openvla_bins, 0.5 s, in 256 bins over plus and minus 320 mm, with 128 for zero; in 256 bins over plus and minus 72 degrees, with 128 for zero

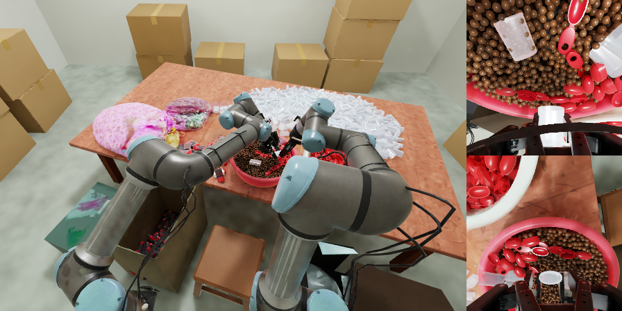R 234 -19 1072, -27 48 83, -61 58 -54, 54. L 206 -9 1112, 56 80 22, 61 -57 55, 35. Camera 952, 0 -69 -73

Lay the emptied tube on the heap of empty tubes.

125 129 133 128 128 128 150 128 128 128 128 128 128 47
